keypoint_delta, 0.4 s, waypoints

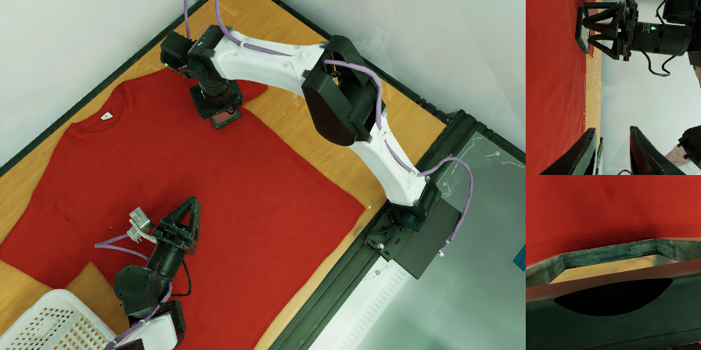R -102 721 391, -5 99 11, 93 0 37, 46. L -138 661 144, 37 6 93, 0 -100 6, 26. Camera 747, 0 95 30, 100 0 0

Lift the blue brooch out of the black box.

R501504499516501506492500496 L500500500500504500500495500
